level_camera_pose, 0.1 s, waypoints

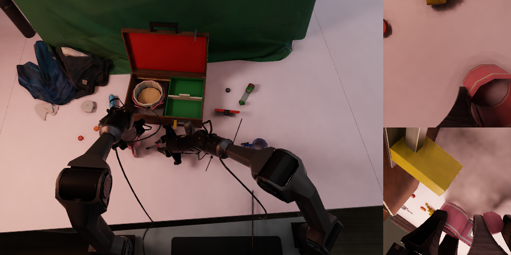R -133 868 328, -71 68 21, 26 52 -82, 23. L -243 867 351, -11 99 9, 70 1 71, 54. Camera 903, -2 91 42, 100 2 0
R467717332429568521526552418023 L439717338489599509570501571054

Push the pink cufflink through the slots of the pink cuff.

R464719332430568521525551417016 L439716338489599510570500571047
